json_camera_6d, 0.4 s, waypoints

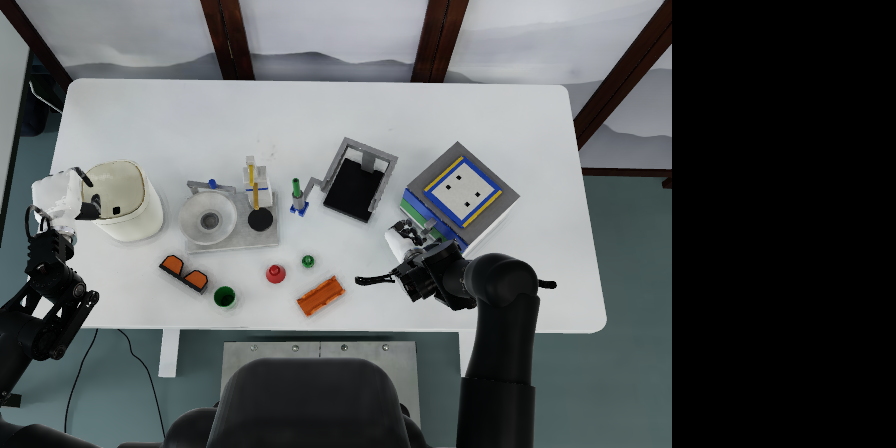R 206 35 1195, 74 -1 68, -68 6 73, 30, tips -55 124 177, -62 178 194, -61 125 142, -81 131 131, -100 135 121. L -465 -65 1069, 32 -23 92, -40 -91 -9, 14, tips 44 114 194, 51 159 205, 49 121 147, 71 121 140, 92 120 134. Camera 1165, 1 -36 -93
{"right": {"position": [0.206, 0.035, 1.195], "rotation": [0.045, 0.998, -0.038, -0.676, 0.059, 0.734], "gripper": 0.030, "thumb": [-0.055, 0.124, 0.177], "index": [-0.062, 0.178, 0.194], "middle": [-0.061, 0.125, 0.142], "ring": [-0.081, 0.131, 0.131], "little": [-0.100, 0.135, 0.121]}, "left": {"position": [-0.465, -0.065, 1.069], "rotation": [-0.858, 0.337, 0.388, -0.400, -0.912, -0.092], "gripper": 0.014, "thumb": [0.044, 0.114, 0.194], "index": [0.051, 0.159, 0.205], "middle": [0.049, 0.121, 0.147], "ring": [0.071, 0.121, 0.140], "little": [0.092, 0.120, 0.134]}}

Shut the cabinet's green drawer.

{"right": {"position": [0.202, 0.034, 1.189], "rotation": [0.045, 0.999, -0.026, -0.671, 0.050, 0.740], "gripper": 0.035, "thumb": [-0.055, 0.125, 0.176], "index": [-0.062, 0.177, 0.194], "middle": [-0.061, 0.125, 0.142], "ring": [-0.081, 0.131, 0.131], "little": [-0.100, 0.135, 0.121]}, "left": {"position": [-0.466, -0.065, 1.070], "rotation": [-0.862, 0.332, 0.384, -0.394, -0.914, -0.095], "gripper": 0.014, "thumb": [0.044, 0.113, 0.194], "index": [0.051, 0.159, 0.205], "middle": [0.049, 0.121, 0.147], "ring": [0.071, 0.121, 0.140], "little": [0.092, 0.120, 0.134]}}
